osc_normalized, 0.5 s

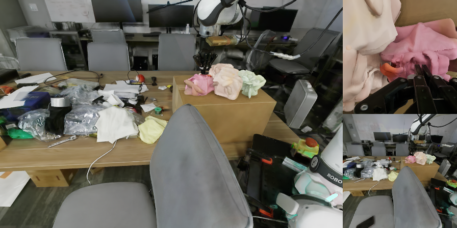R 529 -285 360, 0 0 -100, 59 81 0, 6. Camera 303 507 665, 37 -73 -58, -88 -47 3

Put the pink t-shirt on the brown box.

[0.001, 0.000, 0.002, 0.000, 0.000, 0.000, 1.00]
